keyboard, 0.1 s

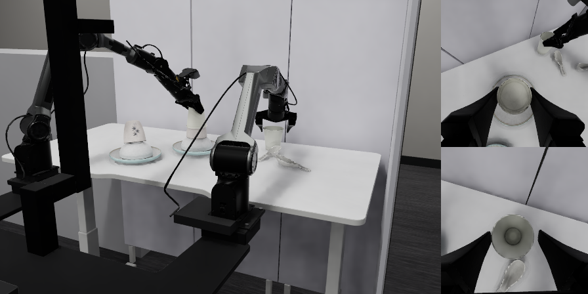R 201 341 1483, 6 77 64, 100 0 -9, 88. L -85 269 1464, 55 72 42, 60 1 -80, 53. Camera 426, 0 27 96, 100 -1 0

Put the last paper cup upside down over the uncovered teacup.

L> f1 x2
